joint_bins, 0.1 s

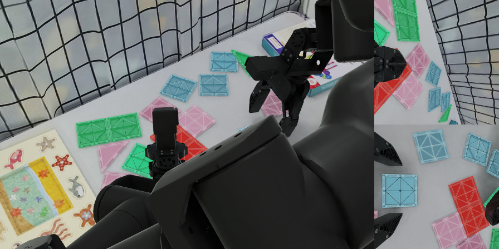R joints -31 -52 57 -123 -8 62 46, 363 -142 44, 7 33 -94, 98 -18 0, 87. L joints -36 46 -85 -101 56 -2 30, 465 53 46, 77 -44 -47, -50 -87 0, 0. Camera -108 381 872, 53 -36 -77, -56 -83 0

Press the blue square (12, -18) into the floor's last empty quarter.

128 128 128 129 128 128 128 207 128 128 128 128 128 128 128 0
